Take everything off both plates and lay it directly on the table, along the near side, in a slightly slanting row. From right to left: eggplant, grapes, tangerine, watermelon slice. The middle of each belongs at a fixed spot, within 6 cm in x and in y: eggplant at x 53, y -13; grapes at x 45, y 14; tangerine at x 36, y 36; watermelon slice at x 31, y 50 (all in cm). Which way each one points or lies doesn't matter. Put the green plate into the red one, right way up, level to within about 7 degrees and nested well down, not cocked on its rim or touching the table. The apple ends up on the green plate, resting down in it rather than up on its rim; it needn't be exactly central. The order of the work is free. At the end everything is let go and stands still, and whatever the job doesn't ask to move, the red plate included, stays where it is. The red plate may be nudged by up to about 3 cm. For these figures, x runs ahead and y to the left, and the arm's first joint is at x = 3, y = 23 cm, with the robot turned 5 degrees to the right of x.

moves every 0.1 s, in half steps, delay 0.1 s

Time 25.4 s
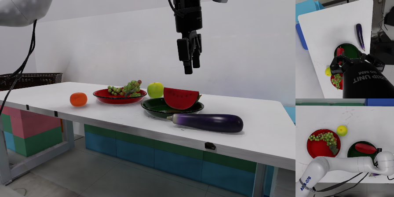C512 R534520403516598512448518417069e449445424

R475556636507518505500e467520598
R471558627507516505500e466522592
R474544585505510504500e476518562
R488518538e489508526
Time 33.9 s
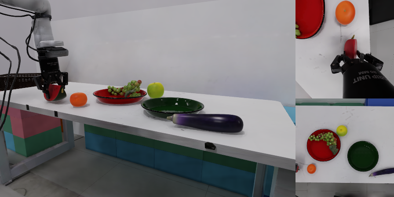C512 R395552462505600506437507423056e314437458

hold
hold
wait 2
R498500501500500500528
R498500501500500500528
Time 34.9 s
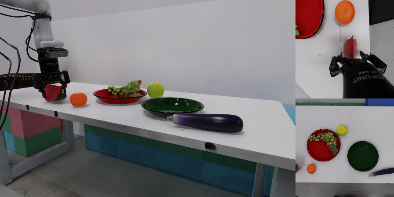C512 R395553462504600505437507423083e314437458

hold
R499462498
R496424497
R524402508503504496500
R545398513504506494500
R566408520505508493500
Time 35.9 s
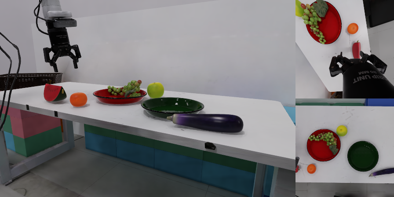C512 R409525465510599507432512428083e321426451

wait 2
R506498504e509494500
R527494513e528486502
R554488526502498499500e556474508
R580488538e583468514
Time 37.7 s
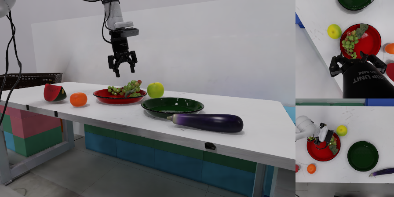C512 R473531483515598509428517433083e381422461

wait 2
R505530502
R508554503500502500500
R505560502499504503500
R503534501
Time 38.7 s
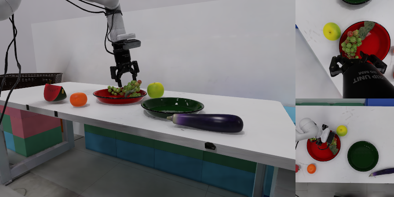C512 R475544484515598509426517434083e385426464

R501520502
R501516502
R501514502
R500512500
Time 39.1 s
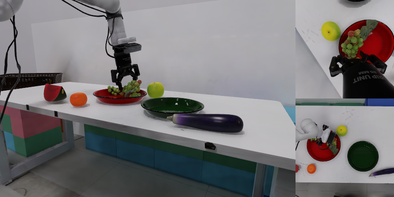C512 R476548484515598509426517434083e387427465

R500512500
R501512502
R501510502
R500506500
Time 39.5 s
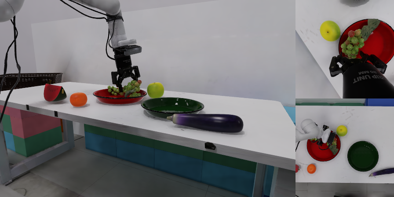C512 R476550484515598509426517434083e387428466

hold
hold
hold
R500502500500500500460
R500502500500500500460
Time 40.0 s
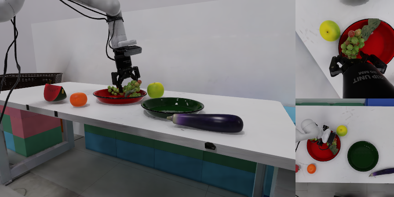C512 R476550484515598509426517434077e387428466

R500500500500500500460
R500500500500500500460
R500502500500500500460
R500502500500500500460
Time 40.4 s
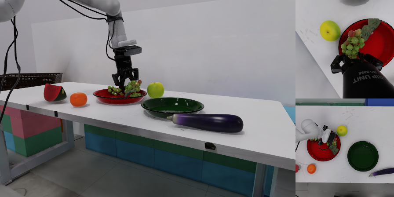C512 R476550484515598509427517434056e387428466

R497500499
R497500499
R495472496
R490444494
R497422472499498498490
R499418449501496497490
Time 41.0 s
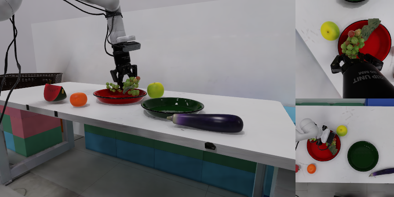C512 R474544482514599508427516434056e385426464

R503448462
R503480489
hold
hold
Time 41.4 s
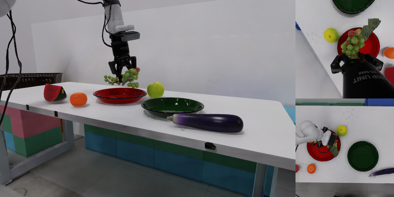C512 R474536477515598509428517433056e383421459

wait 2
R501498470
R499500440
R500498426
R502496452
R502498452
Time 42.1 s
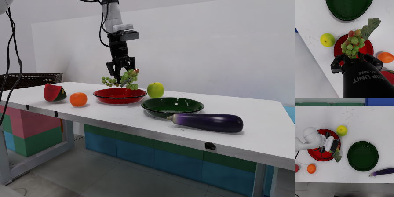C512 R474536466515598509428517433056e384418455

R499500437
R500500426
R500498453
R500498453
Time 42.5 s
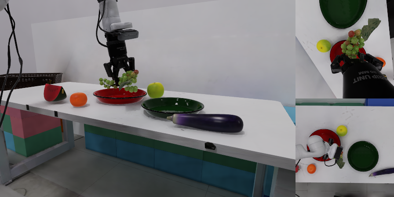C512 R474537454515598509428517433056e385414450

R499500437
R499500424
R500498453
R500500453
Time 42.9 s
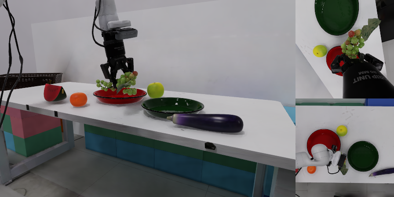C512 R473537442515598509428517433056e387411443

R499504437
R498504427
R499502454
R499508462
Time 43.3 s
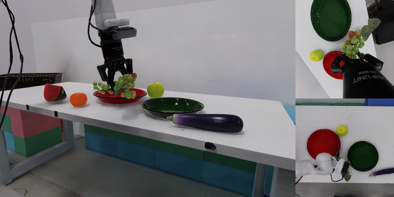C512 R473538431515598509428517433056e389408437

R500518455
R499512467
R499520480
R501528484
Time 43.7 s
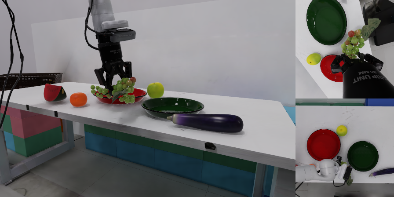C512 R473540424515598509428517433056e392406432

R499532485
R498518492
R498516496
R500518500
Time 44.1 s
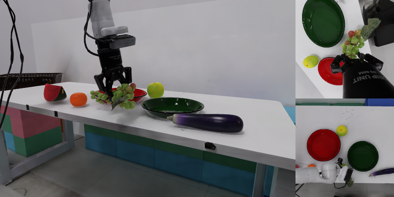C512 R473545421515598509428517433056e395406430

R498520501
R498516501
R499512498
R499512498
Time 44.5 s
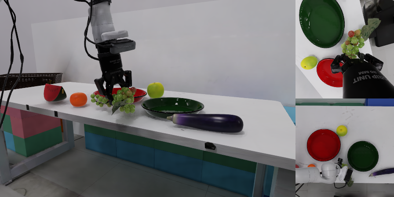C512 R473548421515598509428517433056e396407430

R500512500
R498512501
R500510500
R500506500
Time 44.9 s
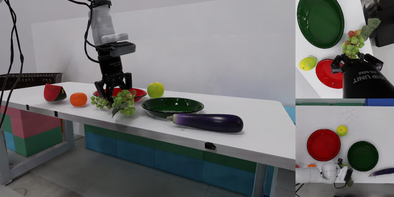C512 R473550421515598509428517433056e398407430

R500502500
hold
hold
R499500498500500500519
R499500498500500500519
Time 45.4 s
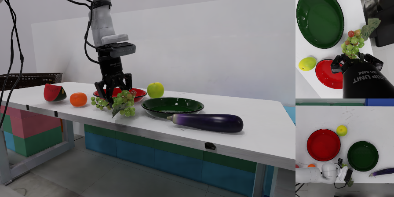C512 R473551421515598509428517433056e398407430

R500500500500500500515
hold
hold
hold
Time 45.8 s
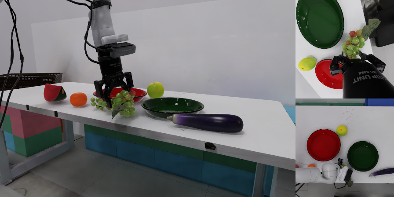C512 R473551421515598509428517433073e397407430

hold
R494464496
R487426493
R502396499500504496500
R512386505500506496500
R527402518500514491500
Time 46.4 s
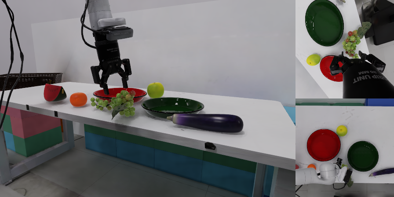C512 R472536421515598509426517435073e389405431

R538424526503524487500
R531462525503530485500
R524488517503532483500
R517506511502534486500
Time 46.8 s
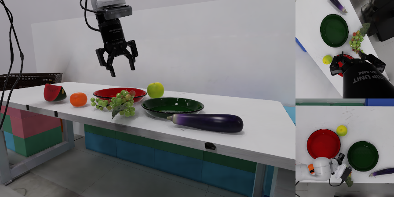C512 R478523426525596508417526451073e381407438

R517510511502534486500
R514516511502532486500
R514518509502532486500
R513522507502534486500
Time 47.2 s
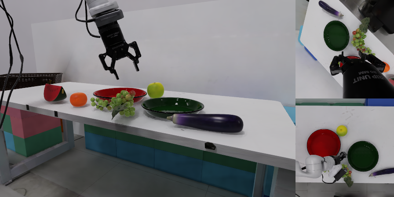C512 R482526428537593503410536474073e374413450

R511524508501534484500
R511524508501534484500
R511524508502532486500
R505514504500516491500
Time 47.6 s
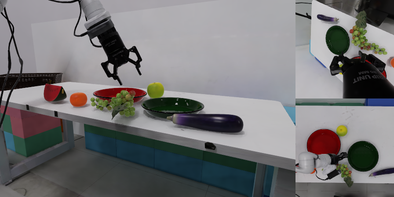C512 R485530430547588494412547500073e369422462

R504514503501516493500
R509514504502522490500
R505516506500518491500
R502510504500510496500
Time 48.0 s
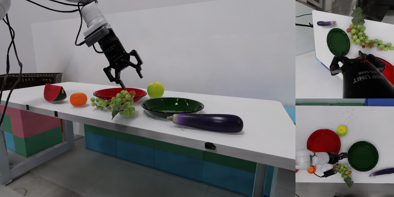C512 R486534431551585488416552513073e366429470

R503508501500508496500
R505506502500512496500
R504508503500512496500
R504508503499510494500
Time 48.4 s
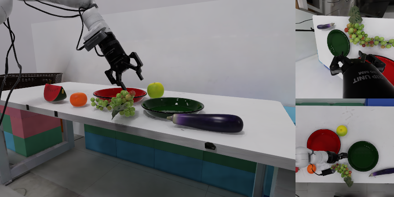C512 R487535432552584485419555521073e364435474

R504510503500512496500
R504508503500510496500
hold
hold
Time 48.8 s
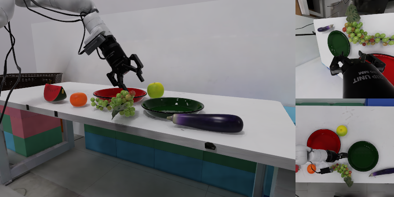C512 R488537432554582481423557527073e363440478

hold
hold
R514524493500500500460
R528544488500500500460
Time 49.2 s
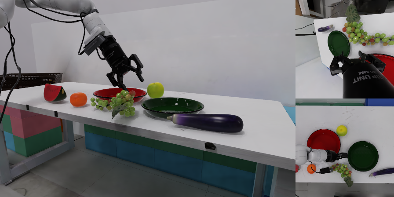C512 R489537432555582481423558527067e364440478

R524552485499500503463
R519542488499500503482
R516532492501500502493
R512526494
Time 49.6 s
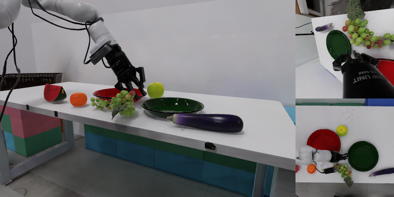C512 R494546430554582481423558526025e372440478

R511522495
R509518495
R507514496
R505512497
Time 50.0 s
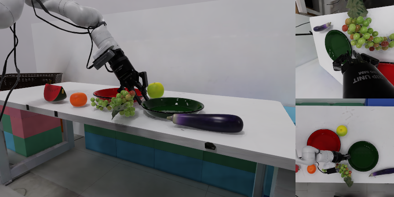C512 R496549429554582481423557526024e376440478

R504512498
R505512497
R505510497
R504510498
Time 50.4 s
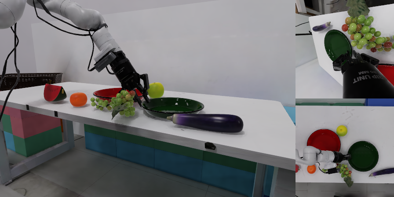C512 R497551428554582481423557526024e379440477

R502506499
hold
hold
hold
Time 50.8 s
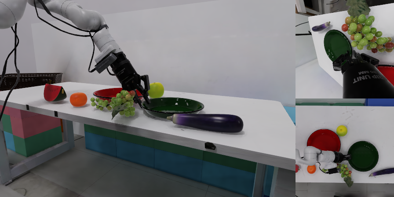C512 R498552428554582481422557526024e380440477

R500500500500500500475
R500500500500500500475
R501500502500500500488
R498502501500500500489
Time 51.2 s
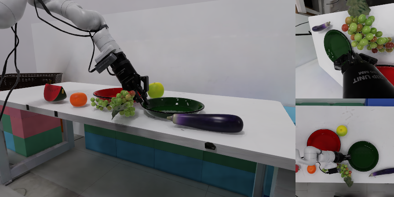C512 R498552428554582481423558526011e380440477

R498502501500500500489
R498500501500500500489
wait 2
R500490500494500485490
R502478499489500470490
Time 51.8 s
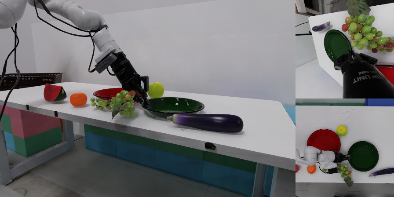C512 R498552428556580480424560526010e378440478

R491450509490500471490
R483424515493500477492
R475420535495498487493
R476442532497498495493
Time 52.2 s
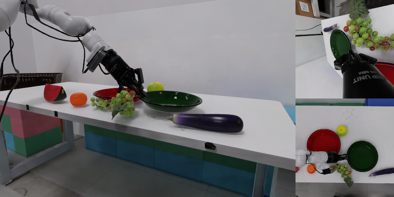C512 R495543430568569476435572523007e362446482

R460438545
R445424560
R440412571
R440412571497496495493
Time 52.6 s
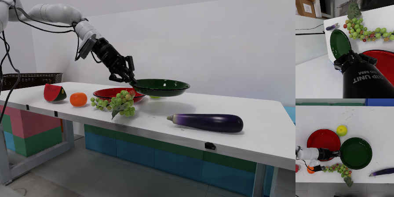C512 R485531439568569475435572524007e344455484

R442414570
R468444543
R494474514
R500494500
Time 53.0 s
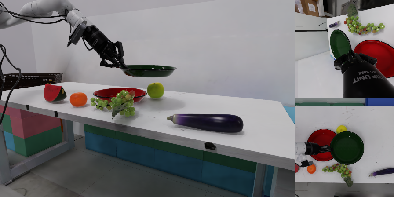C512 R476519450569568476436573522007e330463483

R503494501
R503494501
R503494501
R503494501
R503494501
R502496499
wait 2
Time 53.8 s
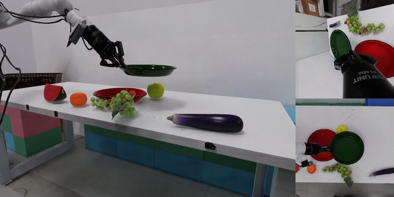C512 R476518450570568476436574522007e329463483

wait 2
R480504522
R458510542
R450514552
R465510536
R465508536
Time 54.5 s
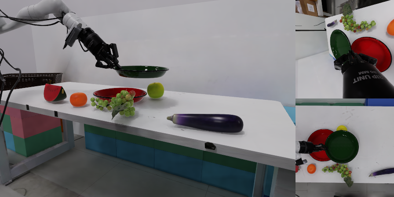C512 R468521457570568476436574522007e323470483

R455510543
R449514551
R465510533
R469508532
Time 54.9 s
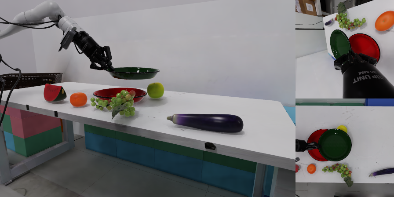C512 R460523465570568476436574522007e316478482

R462510535
R460516541
R461518538
R463526537
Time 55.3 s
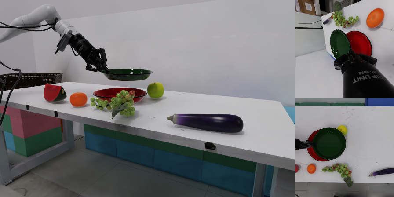C512 R452525473570568476436574522007e311485480

R464532534
R473544525
R481552516
R489536505
